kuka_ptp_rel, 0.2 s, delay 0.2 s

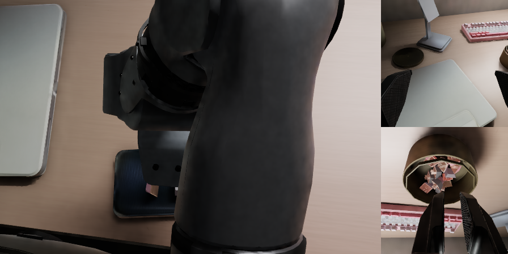R joints -128 -30 130 -33 1 25 33, 248 -33 98, 37 4 -93, -5 100 3, 14. L joints 15 18 73 -38 -20 46 -82, 169 279 190, 90 -36 -26, -36 -93 3, 82. Camera 20 -212 708, 28 27 -92, 17 -96 -23

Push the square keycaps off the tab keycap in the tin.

R: PTP_REL {A1 -0.40, A2 -1.05, A3 0.71, A4 -0.31, A5 -0.91, A6 -0.39, A7 -0.64}
R: GRIP(12.6)
